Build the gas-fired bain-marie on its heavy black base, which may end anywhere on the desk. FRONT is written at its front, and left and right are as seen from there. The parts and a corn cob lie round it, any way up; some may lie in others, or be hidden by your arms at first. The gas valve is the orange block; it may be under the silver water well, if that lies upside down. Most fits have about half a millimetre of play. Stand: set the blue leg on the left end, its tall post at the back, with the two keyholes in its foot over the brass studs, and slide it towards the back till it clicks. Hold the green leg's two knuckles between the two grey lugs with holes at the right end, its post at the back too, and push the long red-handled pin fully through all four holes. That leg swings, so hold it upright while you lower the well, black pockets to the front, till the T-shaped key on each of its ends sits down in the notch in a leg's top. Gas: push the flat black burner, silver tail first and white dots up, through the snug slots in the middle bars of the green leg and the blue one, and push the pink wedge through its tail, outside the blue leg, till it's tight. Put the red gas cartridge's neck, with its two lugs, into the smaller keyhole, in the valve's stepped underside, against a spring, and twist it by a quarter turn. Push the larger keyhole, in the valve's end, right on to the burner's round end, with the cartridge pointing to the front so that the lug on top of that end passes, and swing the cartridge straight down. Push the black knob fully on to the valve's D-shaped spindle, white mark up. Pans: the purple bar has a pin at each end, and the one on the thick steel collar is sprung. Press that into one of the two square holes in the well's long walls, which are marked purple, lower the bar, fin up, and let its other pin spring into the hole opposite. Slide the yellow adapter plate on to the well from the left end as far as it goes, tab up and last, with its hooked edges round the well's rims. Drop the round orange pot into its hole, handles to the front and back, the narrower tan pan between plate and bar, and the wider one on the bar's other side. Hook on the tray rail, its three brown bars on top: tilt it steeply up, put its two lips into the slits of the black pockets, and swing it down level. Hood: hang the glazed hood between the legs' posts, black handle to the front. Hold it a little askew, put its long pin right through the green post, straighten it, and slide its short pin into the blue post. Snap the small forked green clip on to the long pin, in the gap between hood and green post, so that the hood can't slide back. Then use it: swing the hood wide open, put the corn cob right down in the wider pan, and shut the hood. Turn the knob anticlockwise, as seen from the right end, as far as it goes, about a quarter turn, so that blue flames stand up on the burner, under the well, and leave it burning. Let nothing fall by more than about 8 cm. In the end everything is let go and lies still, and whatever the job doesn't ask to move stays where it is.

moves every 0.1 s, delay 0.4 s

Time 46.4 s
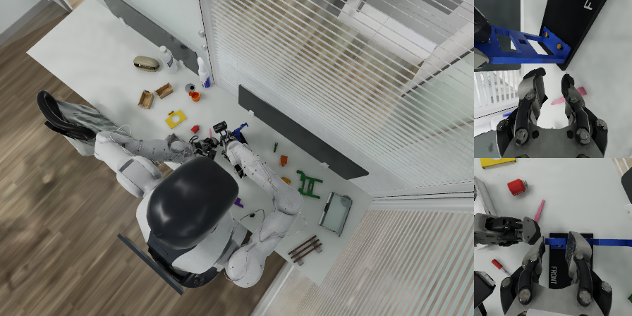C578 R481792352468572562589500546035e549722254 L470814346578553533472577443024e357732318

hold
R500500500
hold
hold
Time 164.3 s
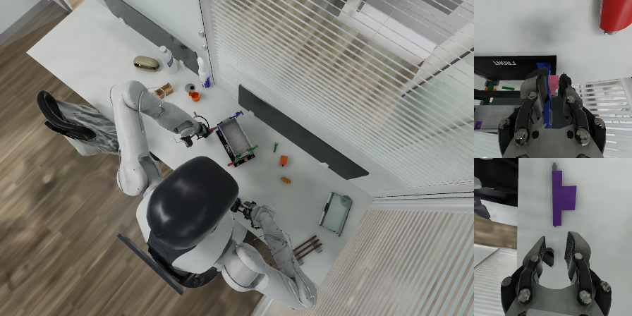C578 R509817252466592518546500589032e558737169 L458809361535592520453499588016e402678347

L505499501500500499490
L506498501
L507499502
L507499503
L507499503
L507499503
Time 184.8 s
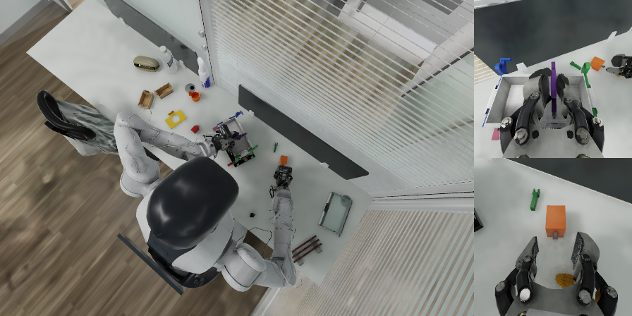C578 R568816310517545588598499481057e545759181 L503774344586527544546500411008e379728338

L500505500
L500508500
L500508500
L500507499501501500492
L500507499
L500507500
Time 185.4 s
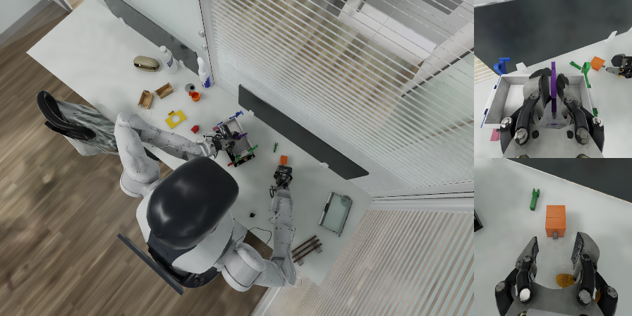C578 R568816310517545588598499481057e545759182 L503776344586527544546500411008e379728338

L500506500
L500505499e498506495
L500503499e497505496
hold
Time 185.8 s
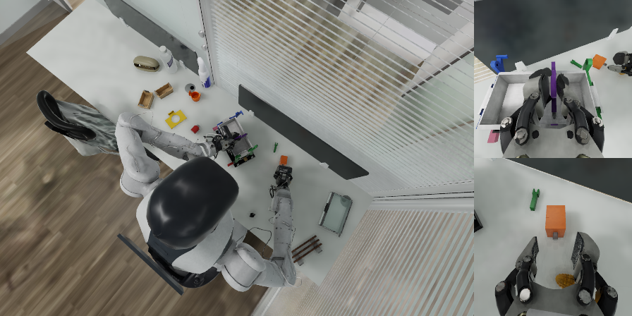C578 R568816310517545588598499481057e545759182 L503778344586527543545501411008e379730338

hold
hold
L498500499499500501492
L496500498
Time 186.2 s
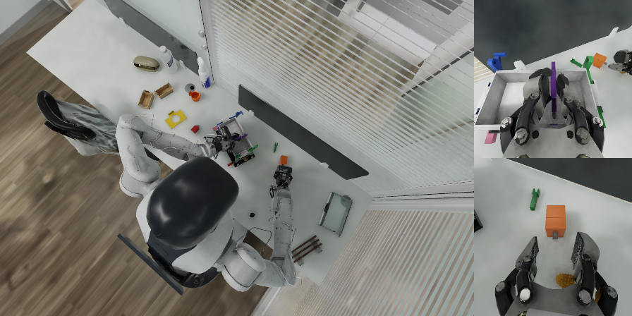C578 R568816310517545588598499481057e545759182 L503779343586527543545501411008e379731337

L496499499
L496500499
L495501497
L496501498
L495501498
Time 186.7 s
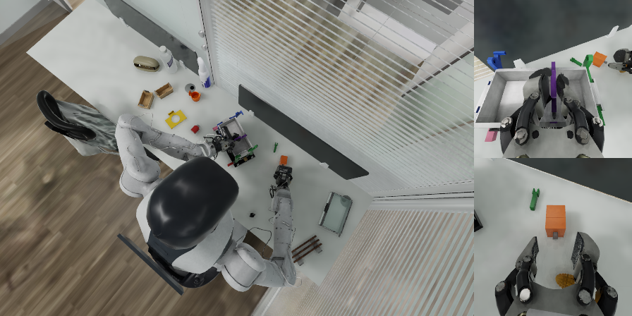C578 R568816310517545588598499481057e545759182 L503780343586528543545501411008e378731337

L494502497499500501492
L496502497
L496502498e494504494
L494503497e493504493
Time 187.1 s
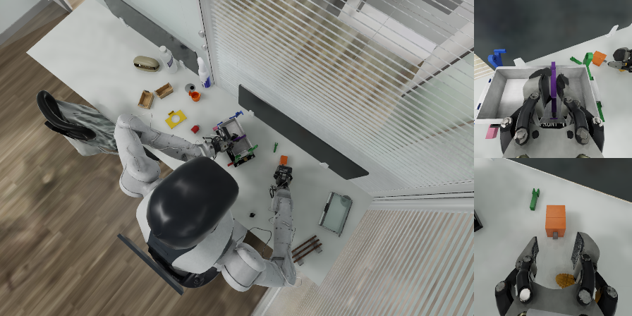C578 R568816310517545588598499481057e545759182 L501780342586528543545500411008e377730336

L495503497
L497502498
L498502499
L498502499
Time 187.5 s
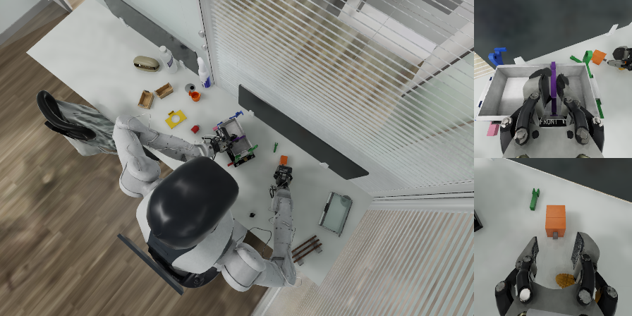C578 R568816310517545588598499481057e545759182 L500780342586528543545500410008e376731335

L498502499
L498502499
L498502499
L499502499
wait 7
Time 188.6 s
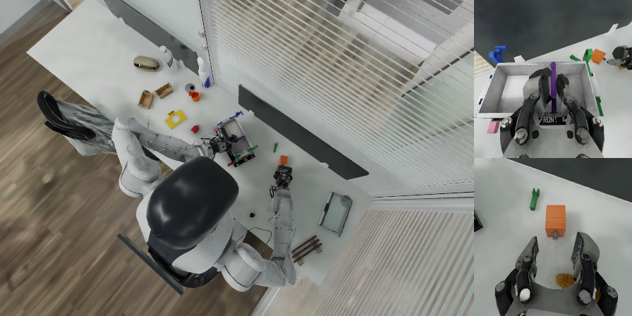C578 R568816310517545588598499481057e545759182 L500780341586528543545500410008e375731335

hold
L501499501499499503492
L503498502499499505492
L504497502499500503492
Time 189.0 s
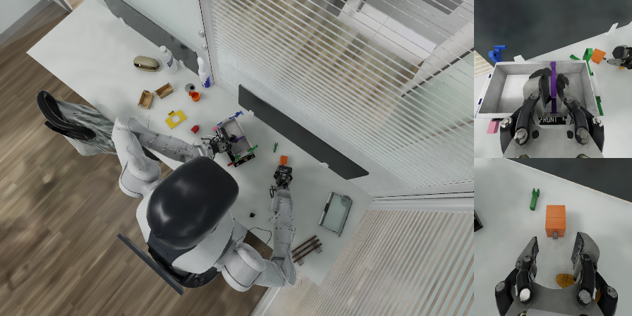C578 R568816310517545588598499481057e545759182 L499781341586529543545500410008e375731335

L503497501499500503492
L503499501498500504492
L503499502498500504492
L503499502498500505492
L503499502498500505492e502502500
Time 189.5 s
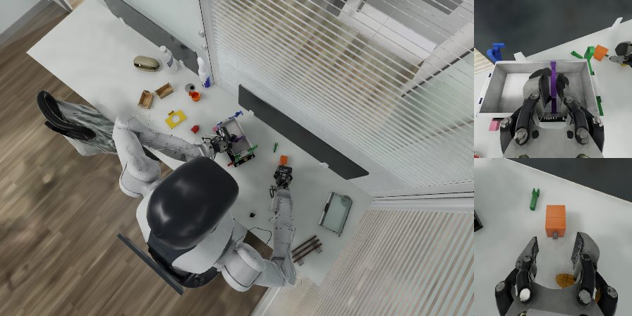C578 R568816310517545588598499481057e545759182 L500781342583536543545501411008e376730336

L504499502498500505492e502504499
L503498501
L502496501
L502496501
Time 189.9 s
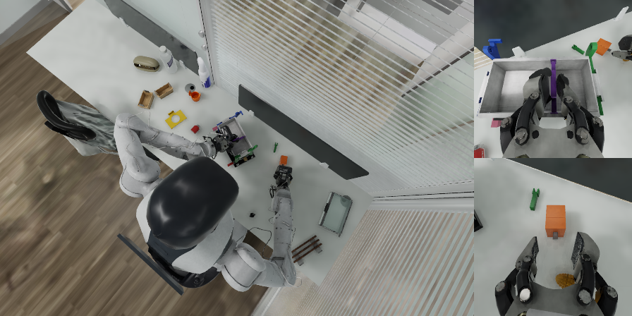C578 R568816310517545588598499481057e545759182 L500783342580544541545501411008e378729337

L502496501
L502496501
L502496501
L502496501
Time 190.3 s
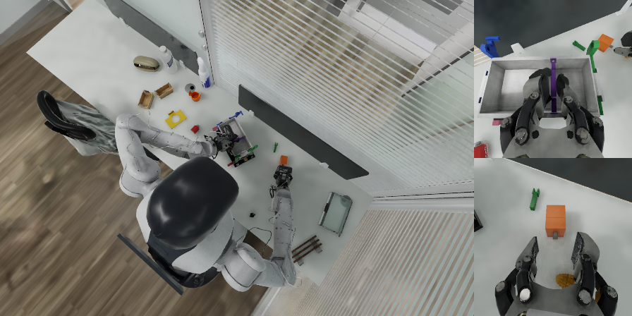C578 R568816310517545588598499481057e545759182 L501783342578547541546501411008e378730337

L502497501
L501497501
L501498500
L501498500
L501498500
L501498500
L501498501
L501498501
L501498500
L501498500
L501498501
L501498500
L501498500
L501498501
L501498500
L501498500
L501498501
L501498500
L501500500499500500492
L500501499497500502492
L501500500
L502499501
L504499501
L505499502
L505499503e501507497
L505499503e500507496
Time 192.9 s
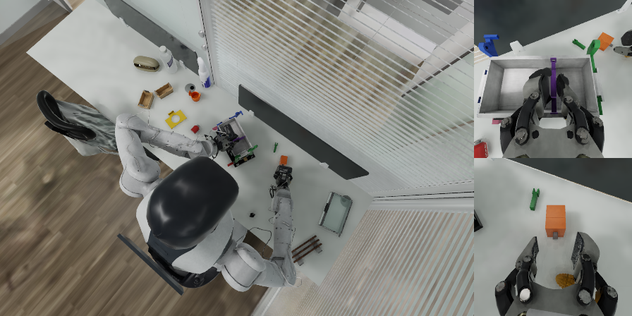C578 R568816310517545588598499481057e545759182 L501783342577549540546500411008e378730337

L503500502
hold
hold
hold
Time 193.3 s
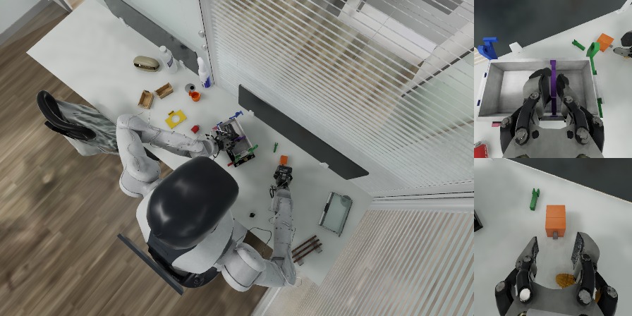C578 R568816310517545588598499481057e545759182 L502783343577549539546500411008e379731337

L501499500500500500518
L500499500500500500518
L500499500500500499514
hold
hold
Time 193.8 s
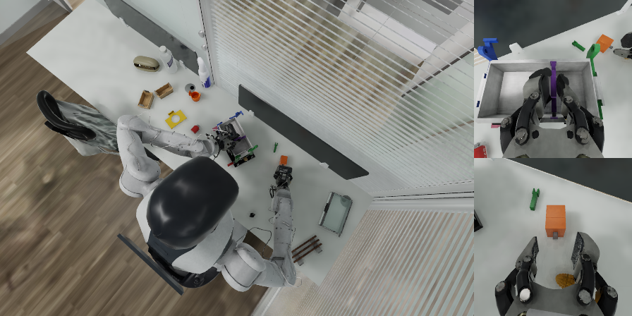C578 R568816310517545588598499481057e545759182 L503783343577549539545500411010e379732336

hold
hold
hold
hold
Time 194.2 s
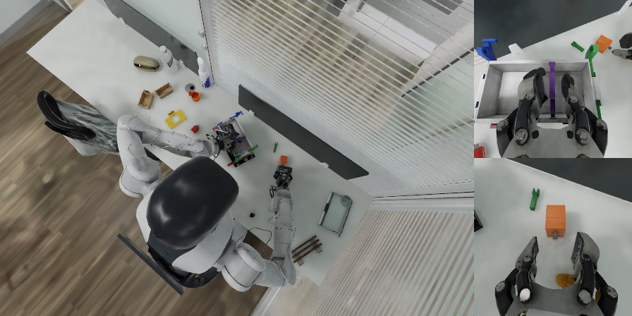C578 R568816310517545588598499481057e545759182 L503783343578549539545499411024e378731336

L487493495
L474485489
L465482492499503496533
L462483497499506492533
L454493508500505492521
L452500512500504492505
L445513520501499493500
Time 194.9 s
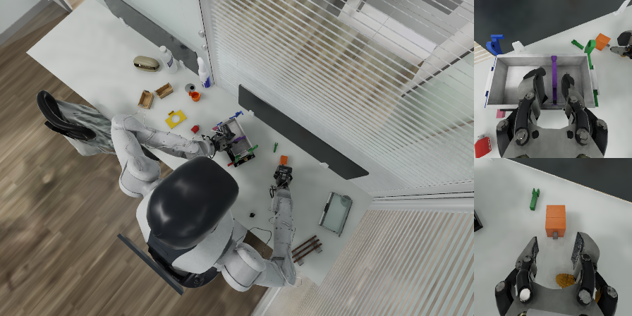C578 R568816310517545588598499481057e545759182 L495777340581546537543497410036e370724334

L440525525501495494500
L441539525498491499500
L445545526495487502500
L458542519494489505500
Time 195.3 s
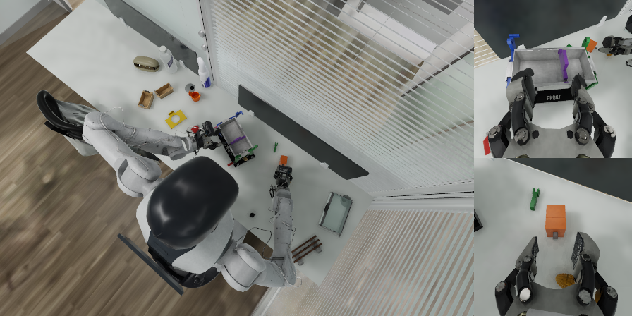C578 R568816310517545588598499481057e545759182 L477774344589533533537492408057e358708329

L469540514494491508500
L480527508495495506500
L486518504497497505500
L481518505497498506500
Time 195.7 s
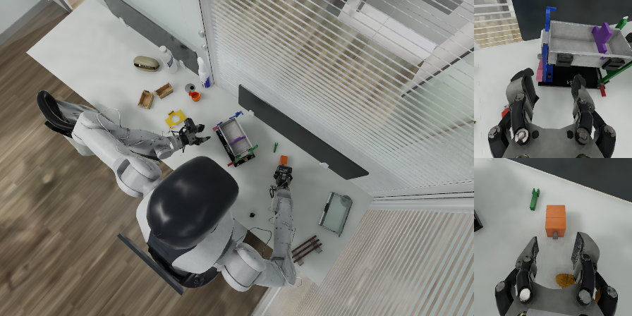C578 R568816310517545588598499481057e545759182 L455790355583535544551488415057e355703327

L474522508496497508500
L463526513495495510500
L459527514495494510500
L466530514498491511500
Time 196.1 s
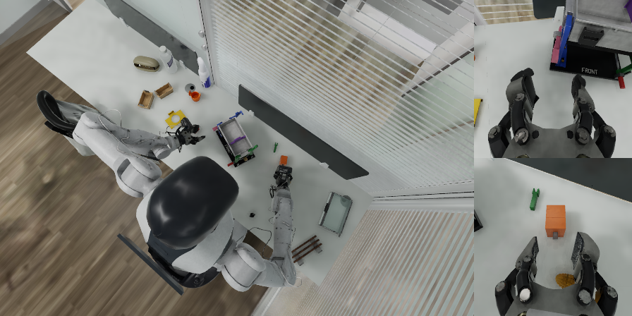C578 R568816310517545588598499481057e545759182 L449798357578543547556487418057e355704327

L477531512500488511500
L489526506500490508500
L494521504501492506500
L497512502500496504500
